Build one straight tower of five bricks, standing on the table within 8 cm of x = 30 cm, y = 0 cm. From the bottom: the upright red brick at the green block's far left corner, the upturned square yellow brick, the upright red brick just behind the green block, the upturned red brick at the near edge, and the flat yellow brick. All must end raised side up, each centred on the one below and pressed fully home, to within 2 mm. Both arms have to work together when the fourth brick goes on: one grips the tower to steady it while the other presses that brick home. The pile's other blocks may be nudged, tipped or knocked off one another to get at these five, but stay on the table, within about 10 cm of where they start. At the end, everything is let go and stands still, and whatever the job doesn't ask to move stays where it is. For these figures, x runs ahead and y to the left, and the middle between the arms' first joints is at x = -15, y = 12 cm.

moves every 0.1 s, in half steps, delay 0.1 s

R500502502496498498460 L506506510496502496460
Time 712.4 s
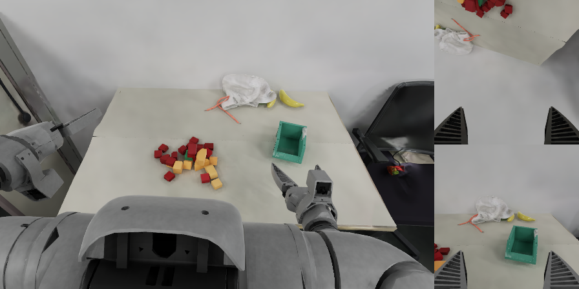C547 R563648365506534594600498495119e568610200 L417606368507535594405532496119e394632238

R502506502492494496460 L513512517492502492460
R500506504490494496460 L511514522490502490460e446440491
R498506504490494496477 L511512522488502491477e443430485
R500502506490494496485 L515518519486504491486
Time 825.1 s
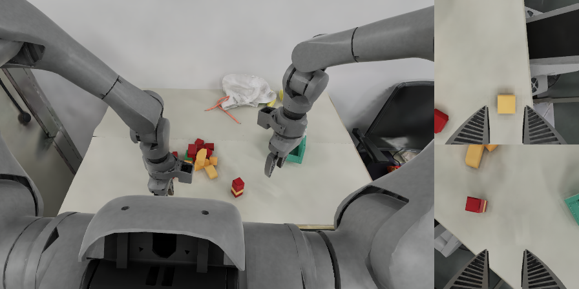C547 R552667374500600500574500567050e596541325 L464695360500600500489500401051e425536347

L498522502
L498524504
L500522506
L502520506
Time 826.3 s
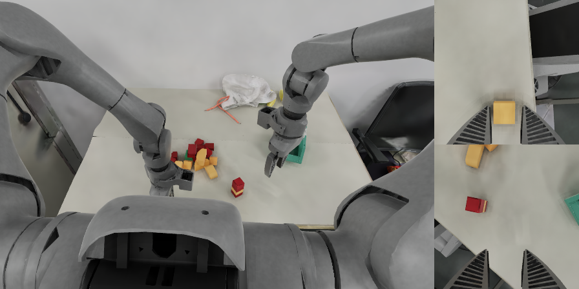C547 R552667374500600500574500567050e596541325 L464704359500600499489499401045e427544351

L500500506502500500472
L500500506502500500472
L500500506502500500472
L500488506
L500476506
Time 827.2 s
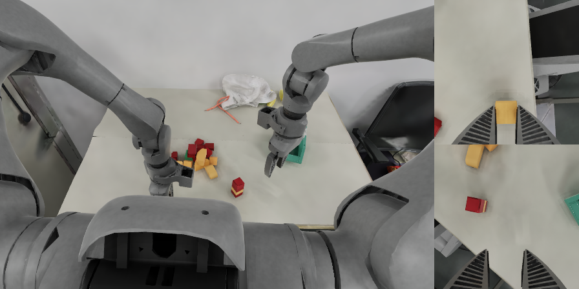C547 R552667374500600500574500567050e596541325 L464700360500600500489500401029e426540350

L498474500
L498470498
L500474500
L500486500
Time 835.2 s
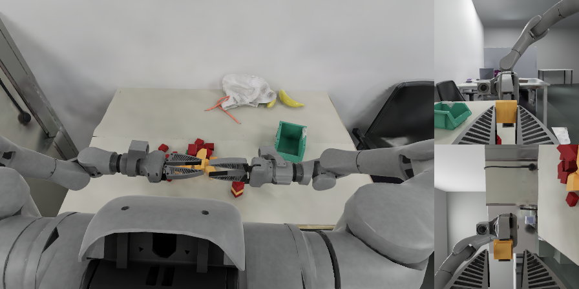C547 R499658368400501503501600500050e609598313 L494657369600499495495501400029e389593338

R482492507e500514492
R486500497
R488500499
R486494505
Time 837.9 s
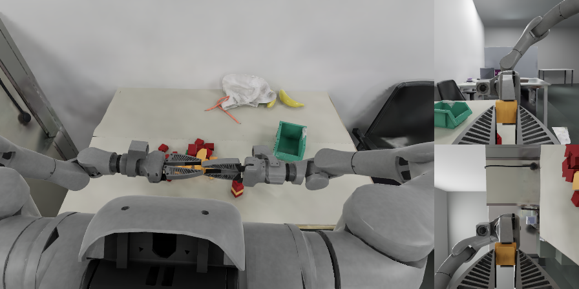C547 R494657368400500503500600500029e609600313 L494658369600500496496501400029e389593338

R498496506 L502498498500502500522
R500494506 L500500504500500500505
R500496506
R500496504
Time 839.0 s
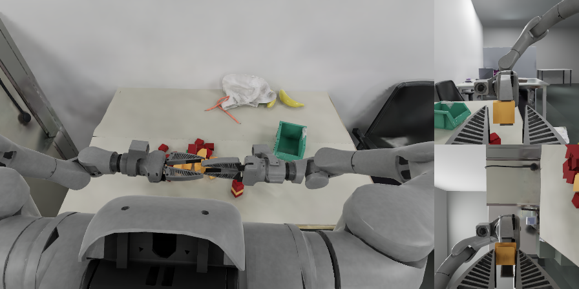C547 R494657369400502503502600501029e609599313 L494657369600500495495501400051e389593338

R522502497510488463490
R526504497508488464490
R528508499508488462490
R528510497508488462490
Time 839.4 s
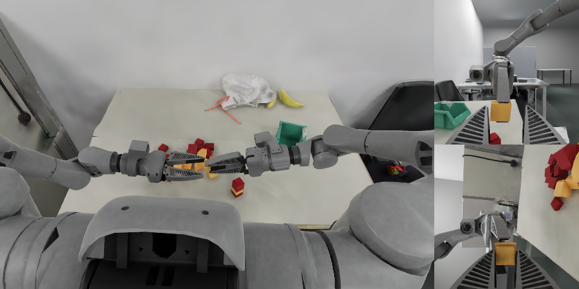C547 R498658370404527498527596509029e611590312 L494658369600500495495501400051e389593338

R528510499508488464490e502470504
R528512499506488464490e500474508
R530514499506490464490
R530516499508488464490
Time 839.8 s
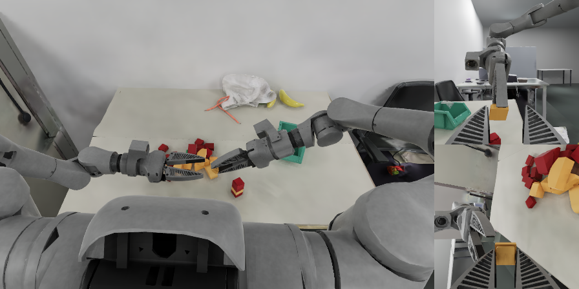C547 R504661371413549494548586516029e612584314 L494658369600500495495501400051e389593338

R528514503508488464490
R528516501508488464490
R528520499508486464490
R530522499506486464490
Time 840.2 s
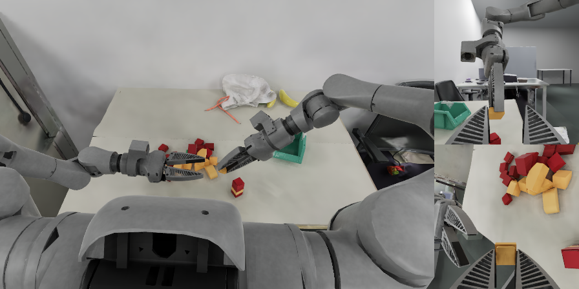C547 R510665373432573493569567527029e610576319 L494658369600500495495501400051e389593338

R530524499506488462490
R530524499508488462490
R528524501508486462490
R526526505508488462490e464474540
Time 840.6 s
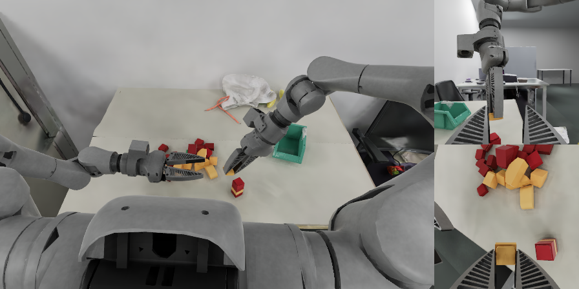C547 R516669374451587492580548535029e605569324 L494658369600500495495501400051e389593338

R524526505508488462490e460476540
R520526501508488464490
R520528501508488464490
R520528503508488462490
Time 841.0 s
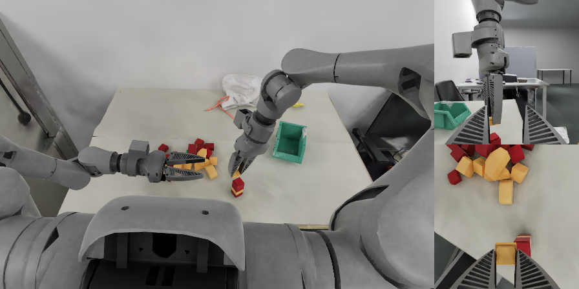C547 R521674375476597496587523543029e597564332 L494658369600500495495501400051e389593338

R514528501505490474490
R508526500501494486490
R512526499502498492490
R512524495500500494490
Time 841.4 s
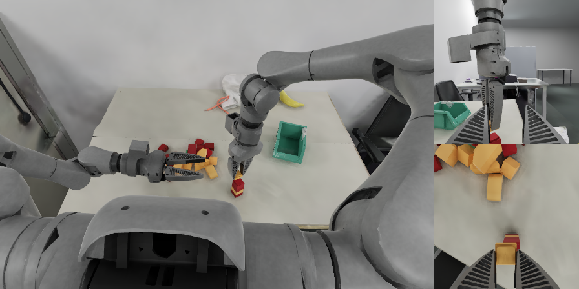C547 R523678377495600499587505549029e588560339 L494658369600500495495501400051e389593338

R512522493500498494490
R510520496500498494490
R510520498
R512522497500500494490
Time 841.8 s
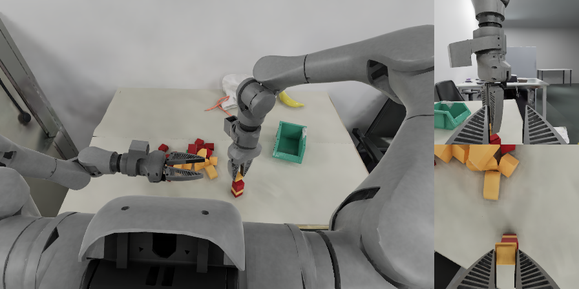C547 R524680377497600500587503550029e587560340 L494658369600500495495501400051e389593338

R512520499
R508512496
R508508494
R508508494
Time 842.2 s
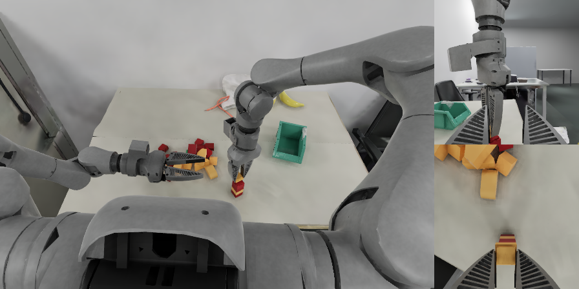C547 R525682377499600501587500550029e586561341 L494658369600500495495501400051e389593338

R506508494
R506508494
R504506496
R504504498
hold
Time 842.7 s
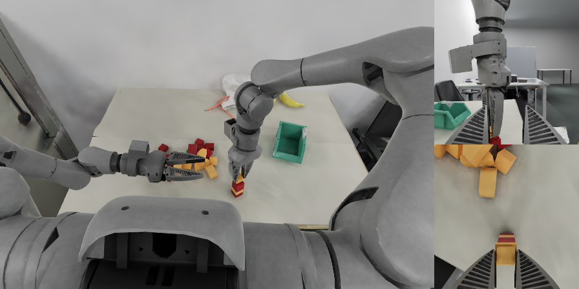C547 R525683376500600500587500550029e586561341 L494658369600500495495501400051e389593338

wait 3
R504502498
R506504494
R504504494
R500502498
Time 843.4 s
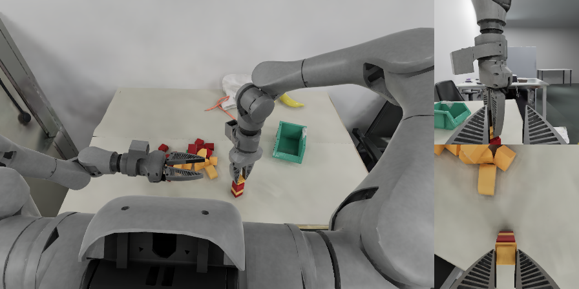C547 R526684376500600500587500550029e587562340 L494658369600500495495501400051e389593338

hold
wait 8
R500504500
R500506500
R500504500
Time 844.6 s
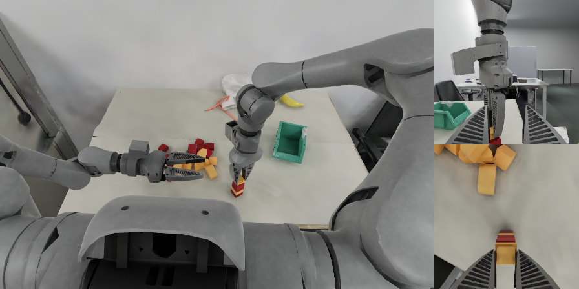C547 R526684375500600500587500550029e587562340 L494658369600500495495501400051e389593338

R500502500
R498502500
R498502500
R498502500
R500502502
R500504502
hold
R498504500
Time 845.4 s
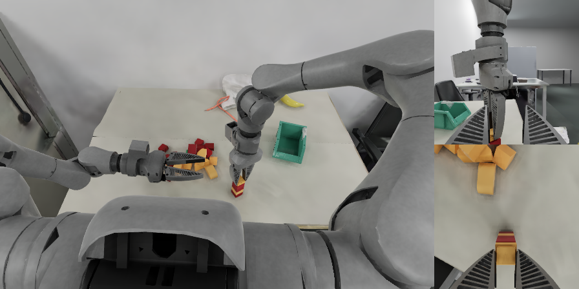C547 R526685375500600500587500550029e587563340 L494657369600500495495501400051e389593338

R500504500
R500504500
R500504500
hold
hold
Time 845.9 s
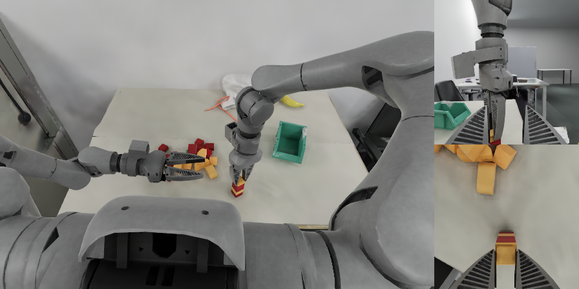C547 R526686375500600500587500550029e587563340 L494657369600500495495501400051e389593338

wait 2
R498502500
R500504500
R500504500
R500506500
R500506500
R500504500
R500502500500498500524
R500500498500498500524
R500500498500500500522
hold
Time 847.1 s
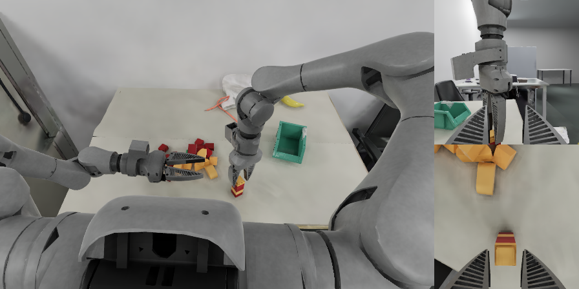C547 R526687376500600500587500550048e587563341 L494657369600500495495501400051e389593338

R500476498
R500454496
R518430497
R534418498
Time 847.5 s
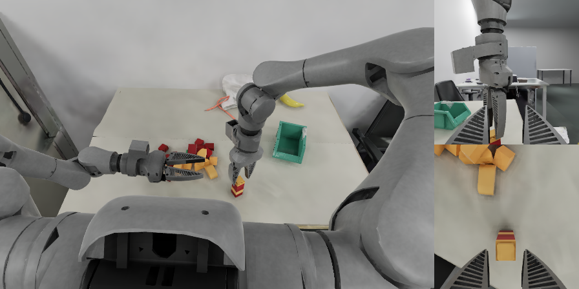C547 R527682375500600500587500550051e588560339 L494657369600500495495501400051e389593338

R548418498
R554424497e538474464
R532452497e523490479
R506478498
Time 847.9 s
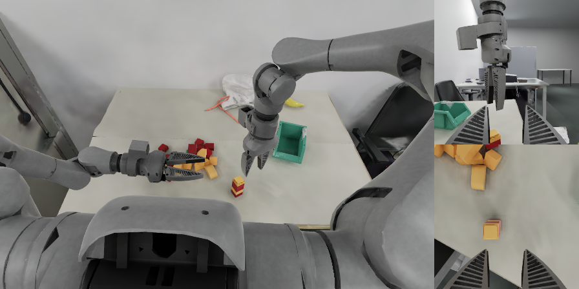C547 R535669375500600500587500550051e593554334 L494657369600500495495501400051e389593338

R496492496
R496492496
R496492498
R494492498
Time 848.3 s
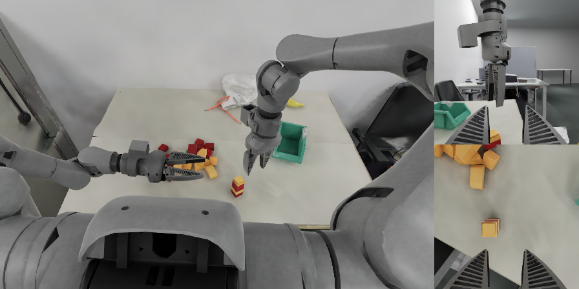C547 R537667375500600500587500549051e595554333 L494657369600500495495501400051e389593338

R496494498
hold
hold
hold
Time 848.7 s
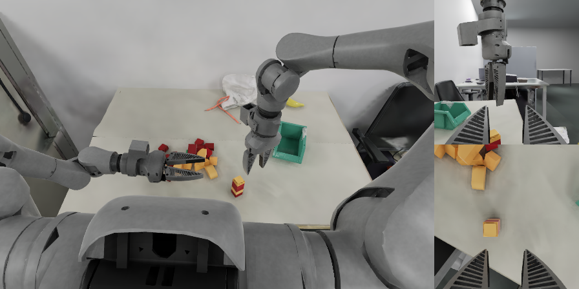C547 R536666375500600500587500550051e595554333 L494657369600500495495501400051e389593338

hold
hold
hold
hold
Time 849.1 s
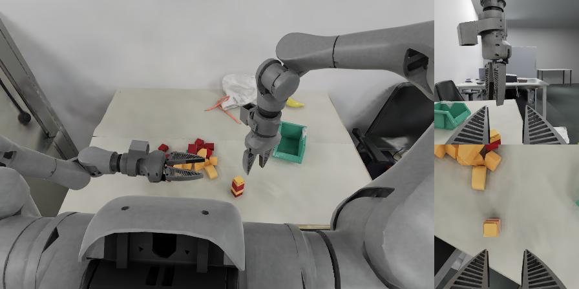C547 R536666375500600500587500550051e595554333 L494657369600500495495501400051e389593338

hold
hold
hold
hold
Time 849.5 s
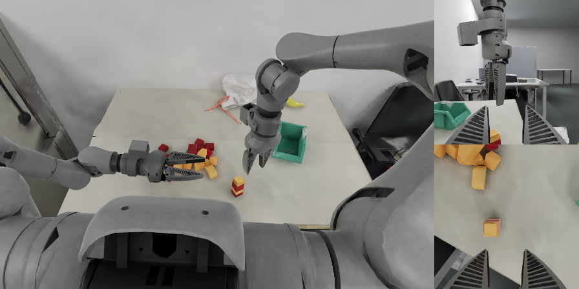C547 R536666375500600500587500550051e595554333 L494657369600500495495501400051e389593338

hold
hold
hold
hold
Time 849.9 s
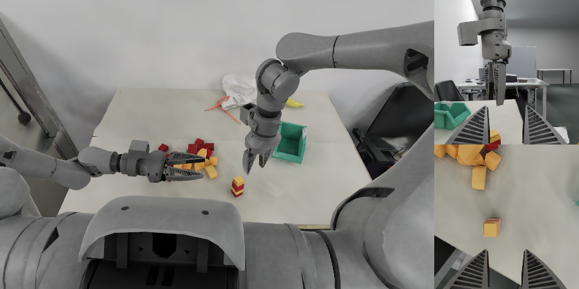C547 R536666375500600500587500550051e595554333 L494657369600500495495501400051e389593338

done
